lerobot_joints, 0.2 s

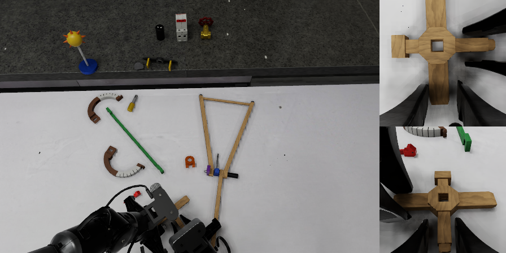R joints 84 110 -23 52 -53 -5, 192 0 10, 72 48 -51, 56 -83 1, 21. L joints -49 97 -39 -13 18 19, 194 55 19, 20 -27 -94, -84 -55 -2, 27. Camera 91 -23 710, 48 -2 -88, -5 -100 0
{"right_j1.pos": 84.3, "right_j2.pos": 110.2, "right_j3.pos": -23.4, "right_j4.pos": 52.2, "right_j5.pos": -53.0, "right_j6.pos": -5.0, "right_grip.pos": 21, "left_j1.pos": -49.1, "left_j2.pos": 96.7, "left_j3.pos": -39.2, "left_j4.pos": -13.3, "left_j5.pos": 18.2, "left_j6.pos": 18.9, "left_grip.pos": 27}

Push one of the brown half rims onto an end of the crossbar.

{"right_j1.pos": 87.3, "right_j2.pos": 106.8, "right_j3.pos": -21.5, "right_j4.pos": 56.3, "right_j5.pos": -52.8, "right_j6.pos": -6.8, "right_grip.pos": 21, "left_j1.pos": -48.6, "left_j2.pos": 93.0, "left_j3.pos": -38.8, "left_j4.pos": -11.4, "left_j5.pos": 21.8, "left_j6.pos": 16.6, "left_grip.pos": 27}
